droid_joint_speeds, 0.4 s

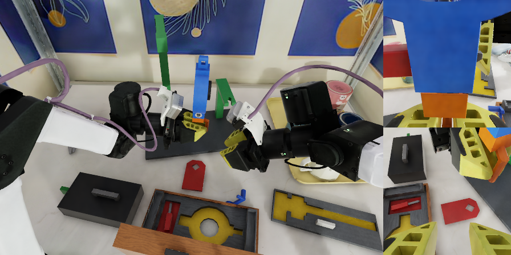R joints 28 69 47 -18 -33 -25, 259 -64 193, 30 78 -54, 94 -35 1, 27. L joints -24 106 51 50 66 10, 326 -12 191, -1 -100 -5, -100 1 -7, 8. Camera -81 -9 606, 70 4 -71, 5 -100 -1

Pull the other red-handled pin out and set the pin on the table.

[-0.15, 0.18, 0.03, 0.42, -0.24, -0.53, 0.70, 0.00, 0.00, 0.00, 0.00, 0.00, 0.00, 1.00]
